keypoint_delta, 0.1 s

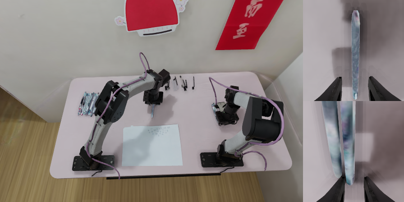R 380 920 363, 3 99 -11, 99 -1 14, 22. L 0 893 473, -1 100 -1, 99 1 -10, 30. Camera 934, -1 88 48, 100 1 0

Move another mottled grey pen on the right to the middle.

R499495513501502518492502515 L500500500505500500496500501
